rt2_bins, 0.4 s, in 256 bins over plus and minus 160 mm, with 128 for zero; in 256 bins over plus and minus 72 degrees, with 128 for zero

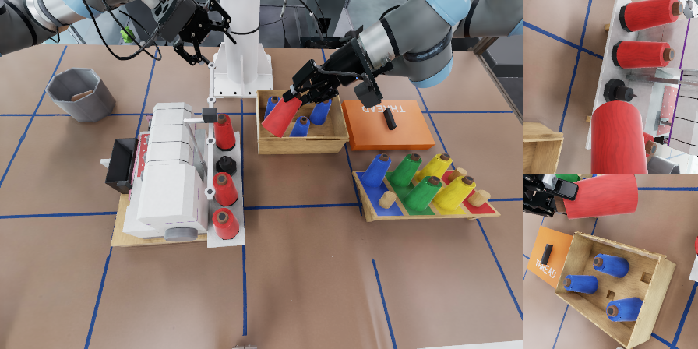R 279 -44 319, -2 62 -78, 33 -73 -59, 80. L 421 124 303, 3 -73 -69, 22 -67 71, 49. Camera 801 6 705, -41 7 -91, 6 100 5

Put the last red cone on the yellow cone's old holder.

0 122 60 121 111 95 183 25 154 75 128 144 159 168 229
